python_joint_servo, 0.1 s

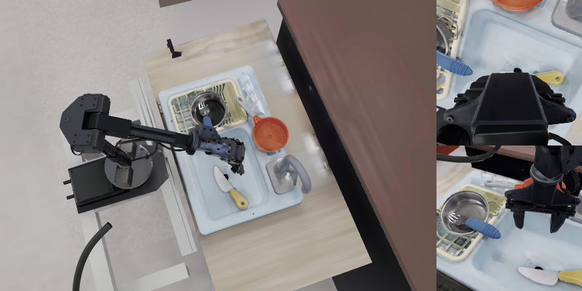R joints -22 -11 31 12 64 -48, 238 -74 145, 9 9 -99, 34 -94 -6, 41. Camera 140 -277 1036, 9 26 -96, 95 -32 0
arm.servo_j([-0.389, -0.194, 0.549, 0.203, 1.114, -0.834])
arm.gripper.move(0.041)

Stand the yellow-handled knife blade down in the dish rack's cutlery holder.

arm.servo_j([-0.449, -0.156, 0.523, 0.232, 1.135, -1.052])
